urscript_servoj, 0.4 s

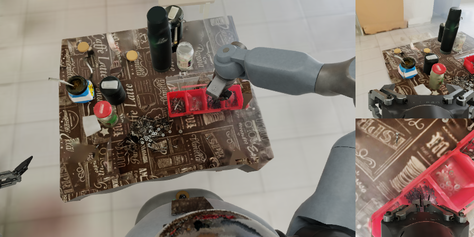R joints -148 -54 90 86 3 2 -59, 486 -178 37, 0 0 -100, 64 77 0, 7. L joints 131 -51 -111 -123 -52 36 52, 298 443 305, 74 -33 -59, -40 -92 1, 103. Camera 118 20 962, 32 -4 -95, -12 -99 0
servoj([-2.5810, -0.9447, 1.5682, 1.5076, 0.0506, 0.0280, -1.0349]) # right
rq_move(238) # right
servoj([2.2880, -0.8850, -1.9428, -2.1394, -0.9149, 0.6217, 0.9122]) # left
rq_move(0) # left

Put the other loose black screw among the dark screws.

servoj([-2.5539, -0.9330, 1.5757, 1.5284, 0.0638, 0.0277, -1.0610]) # right
rq_move(207) # right
